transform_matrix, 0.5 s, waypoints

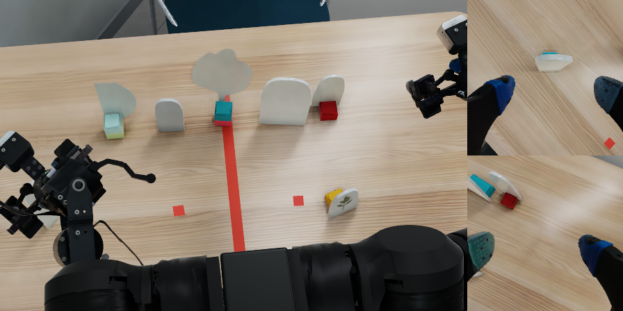R 392 -342 223, 63 26 -74, 39 -92 0, 76. L 285 292 178, 40 45 -80, 74 -67 -1, 76. Camera -154 39 1120, 44 -5 -90, -11 -99 0
right matrix: 0.678 0.386 0.626 0.392 0.284 -0.922 0.261 -0.342 0.678 0.001 -0.735 0.223; gripper: 0.076
left matrix: 0.544 0.739 0.397 0.285 0.590 -0.673 0.445 0.292 0.596 -0.008 -0.803 0.178; gripper: 0.076

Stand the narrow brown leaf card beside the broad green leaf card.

right matrix: 0.678 0.386 0.625 0.391 0.284 -0.922 0.261 -0.342 0.677 0.000 -0.736 0.223; gripper: 0.077
left matrix: 0.530 0.754 0.387 0.309 0.606 -0.657 0.449 0.313 0.593 -0.003 -0.806 0.124
